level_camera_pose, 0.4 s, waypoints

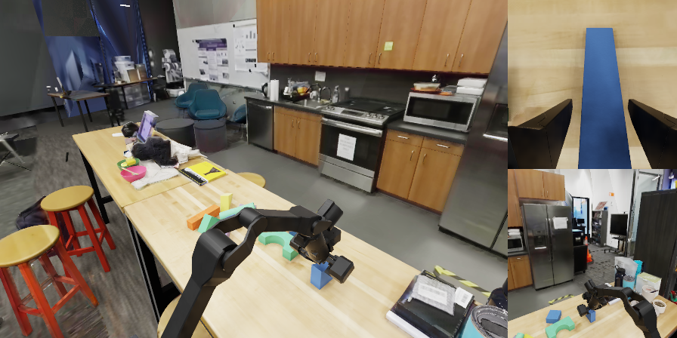R 191 609 592, 33 90 28, 63 0 -77, 53. Camera 665, -1 43 90, 100 3 0
R548652398533590528563500423053

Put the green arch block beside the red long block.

R543639399533590529566500425065
